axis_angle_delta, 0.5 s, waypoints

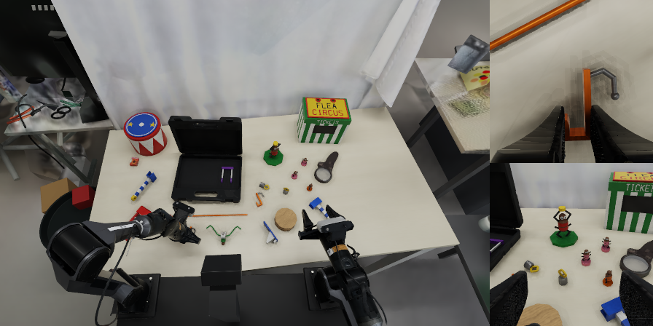R 184 -273 191, 95 15 -28, 15 -99 -2, 73. L 182 174 29, 13 -5 -99, -43 -90 -1, 20. Camera -112 -33 950, 54 -3 -84, -5 -100 0

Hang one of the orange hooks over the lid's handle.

right position: 3.6 5.5 5.3; rotation: -0.80 -0.29 0.53 37.8; gripper: 3.6
left position: 4.8 -2.5 14.4; rotation: -0.93 -0.30 -0.21 14.2; gripper: 0.9
